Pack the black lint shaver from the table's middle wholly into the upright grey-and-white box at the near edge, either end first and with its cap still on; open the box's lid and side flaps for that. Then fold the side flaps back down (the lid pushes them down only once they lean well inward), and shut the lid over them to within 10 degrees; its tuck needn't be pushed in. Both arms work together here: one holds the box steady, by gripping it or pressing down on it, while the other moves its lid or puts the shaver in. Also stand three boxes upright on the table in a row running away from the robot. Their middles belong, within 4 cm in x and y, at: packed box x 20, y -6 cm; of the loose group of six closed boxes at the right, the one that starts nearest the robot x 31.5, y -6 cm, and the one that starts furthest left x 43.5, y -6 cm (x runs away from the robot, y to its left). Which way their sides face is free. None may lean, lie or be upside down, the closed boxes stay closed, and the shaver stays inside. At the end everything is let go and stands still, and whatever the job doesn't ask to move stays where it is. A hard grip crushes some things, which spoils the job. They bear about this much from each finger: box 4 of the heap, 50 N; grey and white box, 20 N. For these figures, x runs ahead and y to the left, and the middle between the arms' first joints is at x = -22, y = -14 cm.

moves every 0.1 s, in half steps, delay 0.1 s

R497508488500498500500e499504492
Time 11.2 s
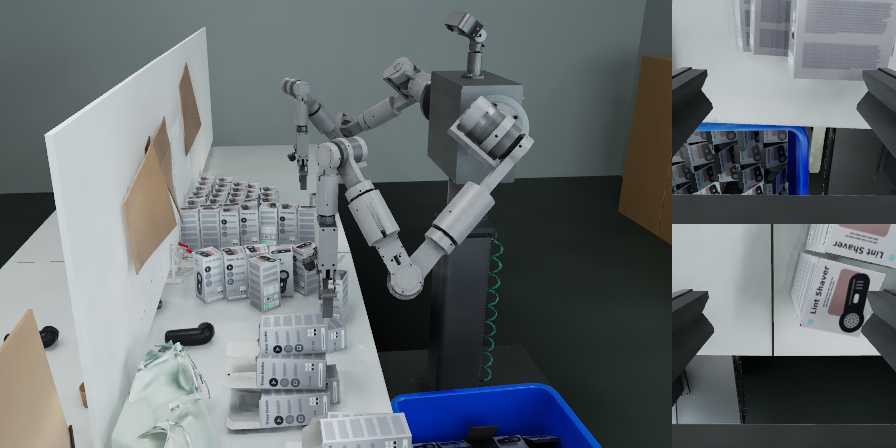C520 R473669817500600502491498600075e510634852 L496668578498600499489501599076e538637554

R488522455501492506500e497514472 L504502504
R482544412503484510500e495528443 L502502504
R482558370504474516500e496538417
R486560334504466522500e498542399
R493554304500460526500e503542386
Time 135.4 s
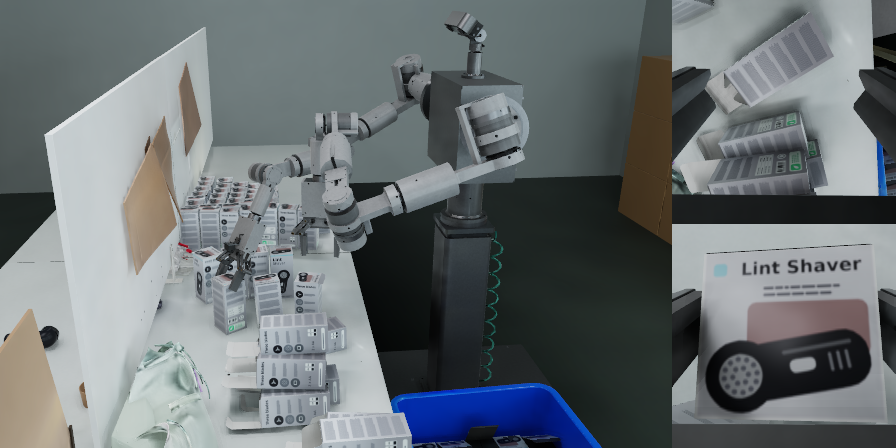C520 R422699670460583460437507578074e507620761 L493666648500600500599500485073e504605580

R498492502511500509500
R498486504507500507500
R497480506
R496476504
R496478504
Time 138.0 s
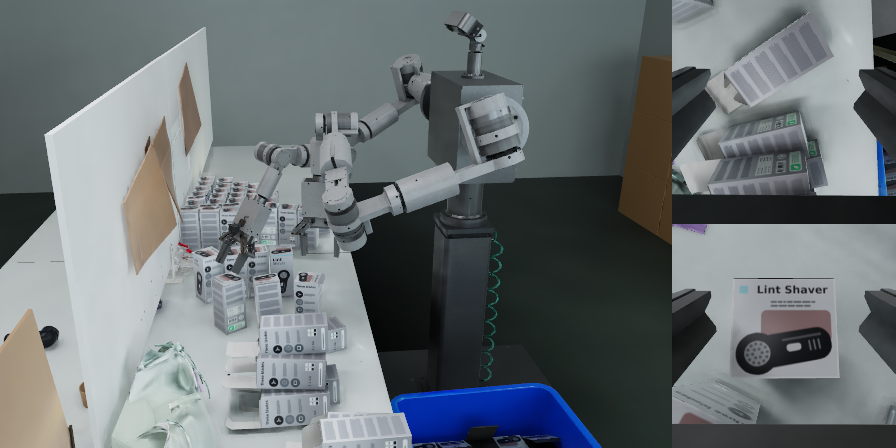C520 R424685673456583465438499578074e509623762 L493666648500600500599500485074e504605580

hold
hold
hold
hold
hold
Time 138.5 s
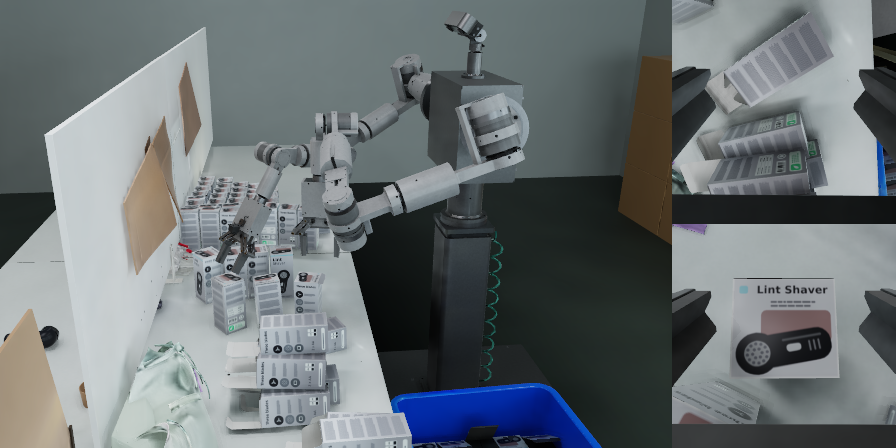C520 R424685673456583465438499578074e509623762 L493666648500600500599500485074e504605580

done
